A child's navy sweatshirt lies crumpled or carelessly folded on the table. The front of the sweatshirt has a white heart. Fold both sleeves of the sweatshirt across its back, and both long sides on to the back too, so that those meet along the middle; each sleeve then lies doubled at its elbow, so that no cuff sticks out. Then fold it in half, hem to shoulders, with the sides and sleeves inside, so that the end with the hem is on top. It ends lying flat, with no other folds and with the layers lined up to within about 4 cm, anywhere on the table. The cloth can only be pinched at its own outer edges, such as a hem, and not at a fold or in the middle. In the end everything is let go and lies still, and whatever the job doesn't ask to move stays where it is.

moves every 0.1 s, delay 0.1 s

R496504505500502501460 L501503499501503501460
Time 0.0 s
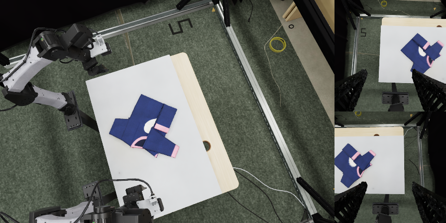C576 R484734215542589518534503406094 L437731356545588517533502406094

R492509511500504502460 L503505498501505501460
R485516520500507504460 L505510497502510502460
R480518526501510504477 L507512496503513502476
R480516525501512503488 L510511496503516502486
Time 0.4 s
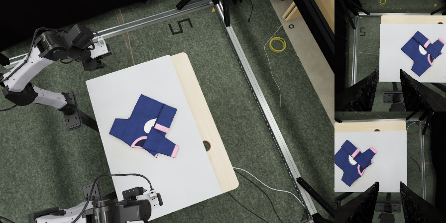C576 R480738220537591517533504406039 L436733356543589516530503405040

R480516524501515502500 L512510494504517501500
R482518523501517503500 L514511492504519501500
R481520525501518503500 L515513491503520501500
R488513515501516501500 L513508493502516500500
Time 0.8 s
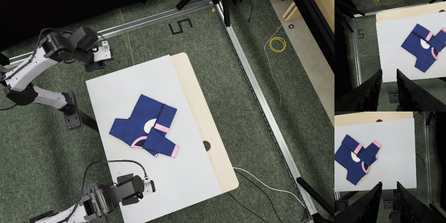C576 R472745231532594514525505403033 L437738355540591513516507402032

R488513516502516501500 L514508493502516500500
R486514518502516502500 L514510491502518500500
R481519524501516503500 L515513489501520501500
R486515518501514503500 L513510491500516500500
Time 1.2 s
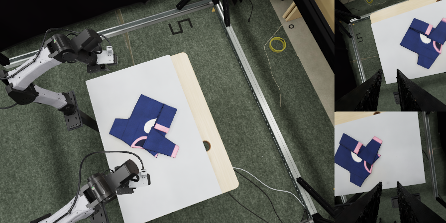C576 R466751238529595511515507401033 L439741354539591511503511401032

R488518517500515503500 L513510491501516500500
R487521520500515504500 L513510490501517500500
R481526526499515506500 L514513489501519501500
R486520519499513504500 L512510491500516500500
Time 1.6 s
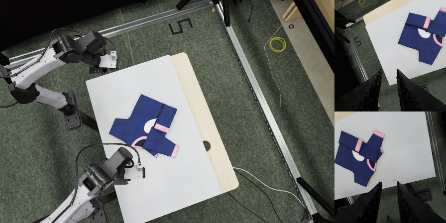C576 R460756246526596509505508400033 L441745353537592508489513401032

R487520518499514504500 L512511490500516500500
R485521519499515504500 L512511489501517500500
R480526525499515506500 L513513488501519501500
R485522518498512505500 L512511490500516501500
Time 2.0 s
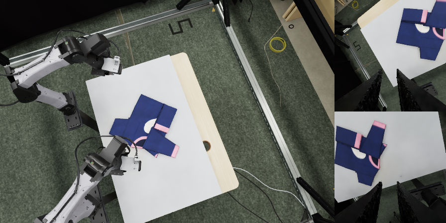C576 R454762255522597507495508400033 L443748351536593505476514404032

R485522518499513505500 L511511490500516501500
R482522521499514505500 L511512490500517501500
R477526526499514507500 L512514488500519502500
R482522519499511506500 L511511489500516501500
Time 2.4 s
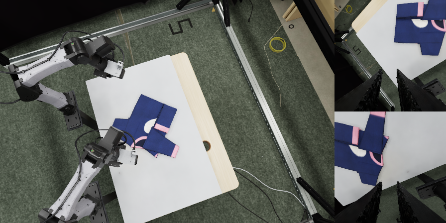C576 R449768263518598505484508402033 L444752350533594503463516409032

R482522519499512507500 L511512489500516501500
R479522521500513507500 L510512488500517501500
R473527526499513509500 L511515488500519502500
R479521521499510507500 L509513489499515502500
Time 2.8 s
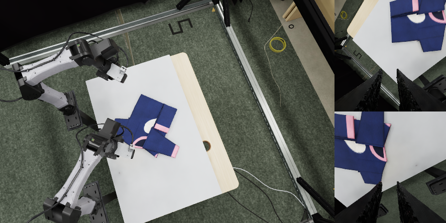C576 R444774271514599503474507404033 L446755349531595500450517415032

R480519521500511507500 L509513489500515502500
R479518524500512507500 L509513489500516502500
R475521530500513508500 L510515488500519503500
R480516525500510507500 L507513490500515502500
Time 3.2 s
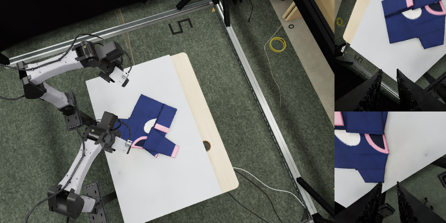C576 R438782278508600502465504406033 L448759347528596498439517423032

R481519522501510507500 L508515490500517503500
R482522521501511506500 L508515489501519503500
R481524521500509506500 L509516489501518503500
R484525516499507506500 L510519488502521504500
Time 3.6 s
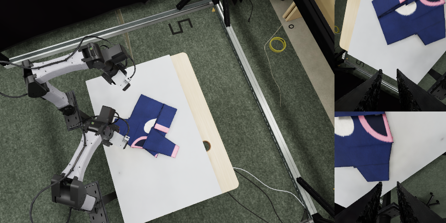C576 R433788285504600502457504410033 L450763346524597496428516433032

R489522510500506505500 L510521488502524505500
R493513505500504503500 L511524488503526506500
R494509500498502503500 L511526489504528507500
R493509495496501503500 L511524490505528506500
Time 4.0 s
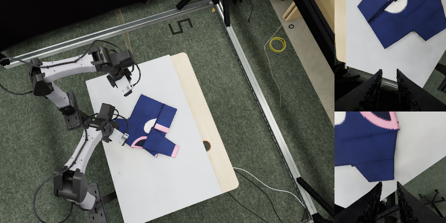C576 R431793291502600505453506412033 L453770343518598494414513450032

R493509493495501503500 L511522490505528506500
R493508492495501503500 L512521491505528505500
R493508492495500503500 L512520492505529505500
R494507492495500502500 L514519492506529505500
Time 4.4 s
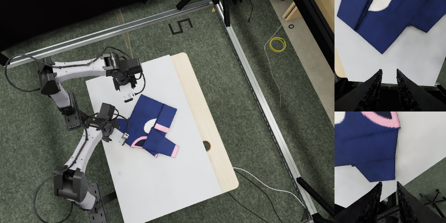C576 R431794291502600505452506412033 L455778341510599494404508474032

R495504492496500502500 L515518492506529505500
R497502492497500501500 L514518492506528505500
R498501493 L513518492505528505500
R499500495 L510518494504524504500
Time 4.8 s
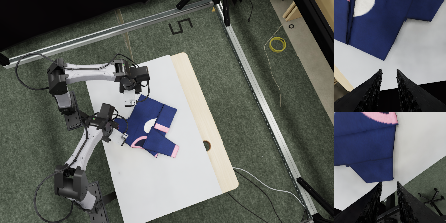C576 R429795290501600503452503412033 L459785339504600497400504501032

R500499497 L508517496503519503500
R500498499 L506515497503514503500
L504513497502511503500
L501511496501509504500
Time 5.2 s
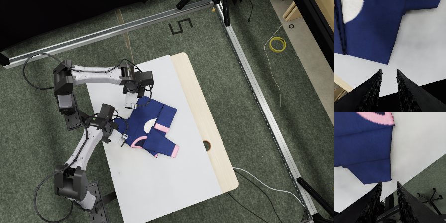C576 R429795289500600501452501412033 L461790338502600500402502518032

L499511497501506503500
L498511497500505503500
L497512497500504503500
L494515496500504505500
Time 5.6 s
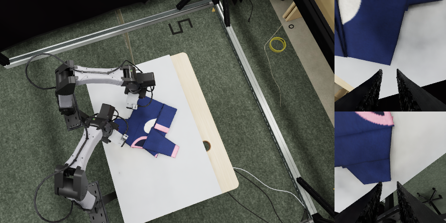C576 R429795289500600501452501412033 L463792339503600501403503522032

L493516495500503506500
L492513495500503505500
L492510495499503505500
L492508496499503505500
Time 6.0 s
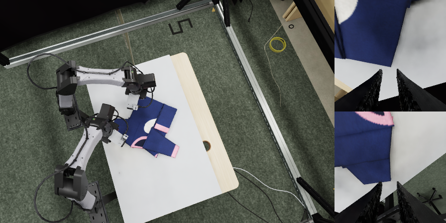C576 R429795289500600501452501412033 L464794339503600502403502523032

L493506496499502505500
L493506496499502505500
L493506496499502505500
L493505496499502504500
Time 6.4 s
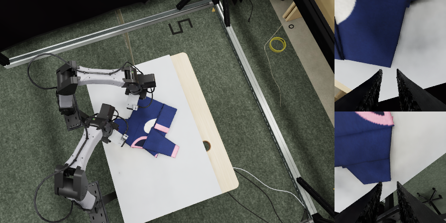C576 R429795289500600501452501412033 L463795338502600502403501524032

L493502496499502504500
L494501497500501503500
L494500498
L494500499
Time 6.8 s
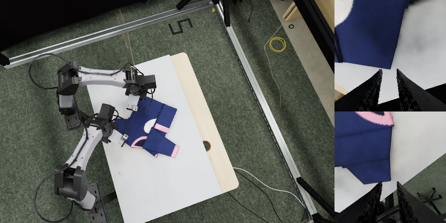C576 R429795289500600501452501412033 L463796338501600502403500525032

L495500500
L496500500
L498500501
hold
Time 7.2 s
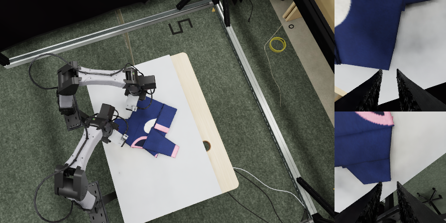C576 R429795289500600501452501412033 L462796337499600501403499526032

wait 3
R500505501500499500500 L500506500
R499511502500497500500 L500512501
R498517502500496500500 L499518501
R498522502500495500500 L502520501
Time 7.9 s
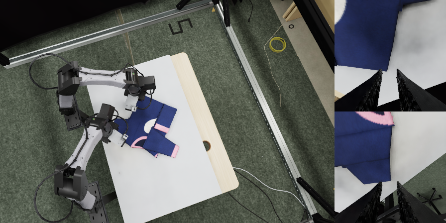C576 R429795289500600502452501412033 L460797337496600501403496526032

R498525500500495500500 L507518502500500496500
R499526498499495500500 L511514503500500495500
R499525499498496500500 L512510503500499494500
R500524499498496501500 L512509503500499494500
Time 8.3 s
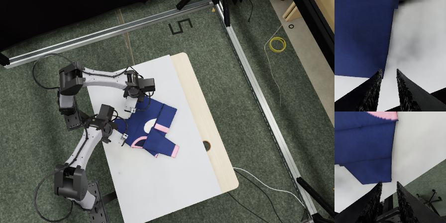C576 R428798290501600503455503411033 L458802337494600501404494526032

R500525498497497501500 L511510503500500495500
R499527496497498501500 L511511503500500495500
R500525496497498501500 L510510502500500495500
R500523496497498501500 L509508502500500495500
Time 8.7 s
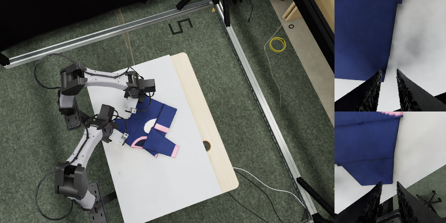C576 R428800290501600504457504410033 L459805337494600501404494526032

R500520496497498501500 L510505502500500495500
R500519495497499501500 L510504503500500495500
R499519495497499501500 L509504502500500495500
R499519494497499501500 L509504502500500495500
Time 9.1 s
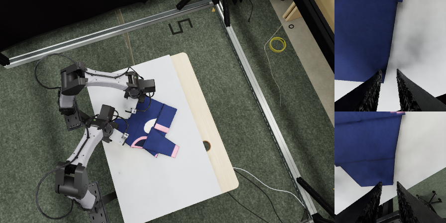C576 R428801291500600504457504410033 L459805337495600501404494526032

R500516495497499500492 L509504502500500495492
R500508498498499500492 L509504502500500495492
R501502501500500500495 L508504502500499496495
R500502499 L505504501
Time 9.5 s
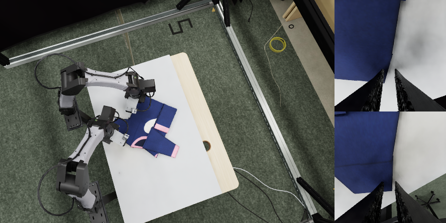C576 R428805289500600502458502409025 L460806337496600501404496526024

L505503501
R500502499 L504503501
R500502499499500500476 L504503501500499498476
R500502499499500500476 L505503501500499498476
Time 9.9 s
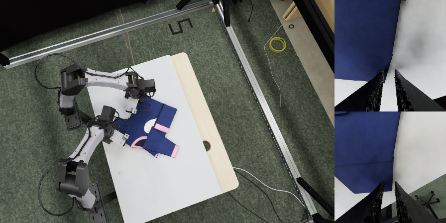C576 R428805290500600503458502409019 L460806337497600501404497527019

R500502497498500500489 L502504502501499499488
R500501496498500500489 L502503502501499499489
R500501496498500500489 L502503502501499499489
R500501496 L502503502501499499489
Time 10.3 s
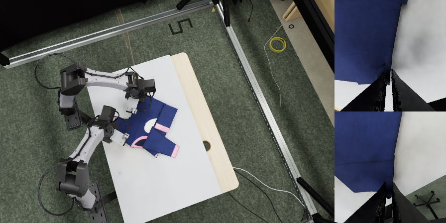C576 R428805290499600503458503409012 L460806337498600500404498527012

R500501496 L502503502
R500501496 L502503502
R500501496 L501503501
R500501496 L501503501
R500501496 L501503502
R500501497 L501503502
R500501497 L501503501
R500501497 L501503502
R500501497 L501503501
R500501497 L501503501
R500501497 L501502502
R500501497 L501502502
R500501497 L501503501
R503499493499498500490 L499501500500496499490
R506497490499495500490 L498499499500493499490
R513493481499487500490 L493495497501486500490
R521489473499481500490 L489491495501480500490
R529485465499477499490 L484487493501474500490
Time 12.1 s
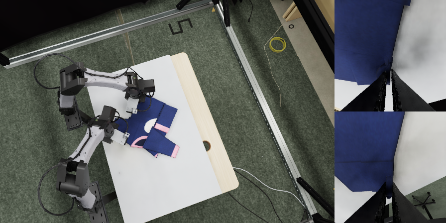C576 R429805289498600503466502406012 L460806336499600500402499521012

R534482462499475498490 L481483491500471500490
R534481467501472498490 L480481487501470500490
R533480474504469498490 L481480486501469499490
R533481483507467497490 L480481484501469498490
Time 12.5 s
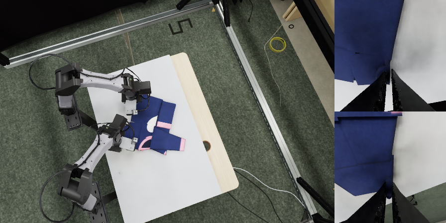C576 R438804275495600495486495401012 L454806333496600500400496495012

R534481487508466497490 L481481483501468497490
R535482491509466497490 L482482482501468497490
R536483492509466496490 L485483480501468496490
R535484494509466496490 L486484478501467495490
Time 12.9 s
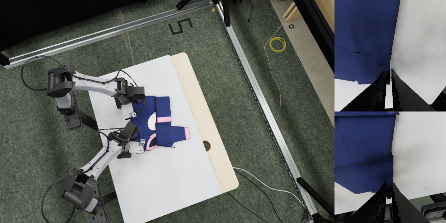C576 R448804266493600494514494401012 L447805327494600500405494468012

R535484496509466496490 L487485476501467495490
R535484498509466496490 L488484474501467495490
R536484500509466496490 L489485473501467495490
R536484504509466496490 L489486471501466495490
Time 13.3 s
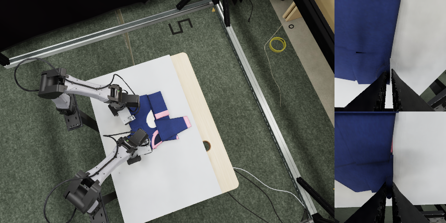C576 R458803260493600493542497409012 L441804319493600500418495443012

R537485507509466495490 L489486469501466495490
R538486510509466495490 L490486467501465494490
R539486511509467495490 L491486466500465494490
R538486512509467495490 L492486465500465494490
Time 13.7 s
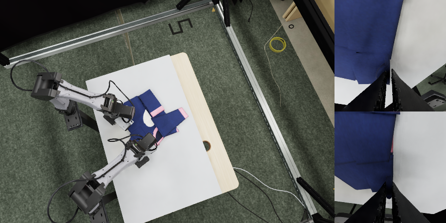C576 R467803257492599493567500425011 L436804309493600501436497423012

R537486512509467494490 L494487464500464495490
R535486513508467494490 L495487461500464495490
R534486514508467494490 L496488460499464495490
R534486515508468494490 L497488458499464495490
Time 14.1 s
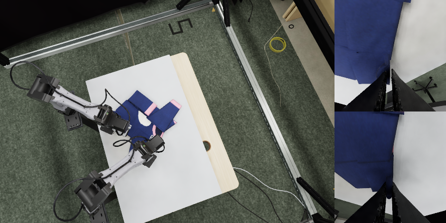C576 R475803256491599493585504448012 L432804297494600502460499408012

R533486514508468494490 L500488457498464495490
R530487514508469494490 L504489455498465495490
R527487515507472494490 L508490457498467495490
R524487515507477494490 L509490464498472496490
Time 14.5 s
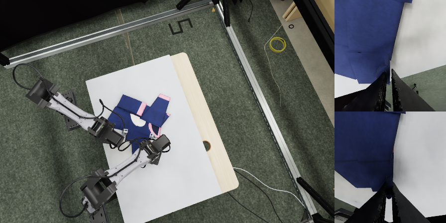C576 R482804258492599493596506474011 L430804285495600502488502401012

R522488514507480494490 L509490469497476496490
R521488513507483494490 L509490472497479496490
R520488512506486494490 L508490473497483496490
R519488512506488493490 L508490475497486496490
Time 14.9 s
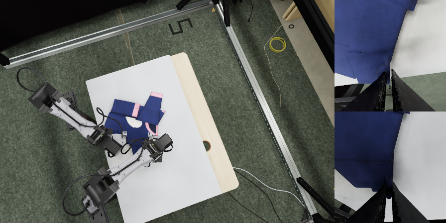C576 R484804259492599493599508493011 L430805279495600502508503400012

R518488512506490493490 L509489478497488496490
R518488511506492493490 L509489481497490496490
R518488512506493493490 L509489481497491496490
R519488512506493493490 L508489481497492496490
